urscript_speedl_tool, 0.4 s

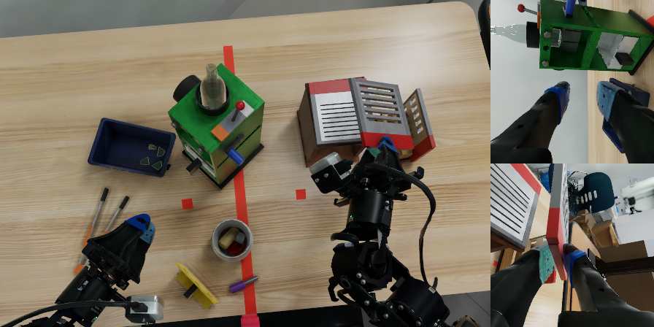R 207 615 203, 28 23 93, 45 -89 8, 6. L -142 624 82, 55 21 81, 3 96 -26, 25. Camera 813, 0 96 26, 100 0 0

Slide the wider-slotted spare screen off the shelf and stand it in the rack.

speedl(in_tool([-0.035, 0.029, 0.029, 0.32, -0.01, 0.61]), a=5) # right
rq_move(255) # right
speedl(in_tool([0.000, 0.000, 0.000, 0.00, 0.00, 0.00]), a=5) # left
rq_move(190) # left
